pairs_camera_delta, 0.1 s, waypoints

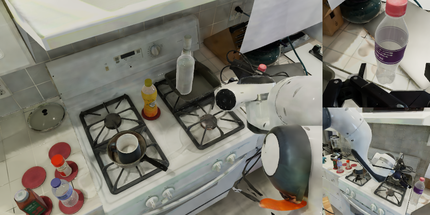R 374 -86 1036, 53 -18 83, 78 49 -39, 86. Camera 959, 0 -61 -79

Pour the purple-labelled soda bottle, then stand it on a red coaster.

position x=+14 y=-4 z=+21 rotation rx=-0.1 ry=+0.1 rz=+0.0 grip=-1
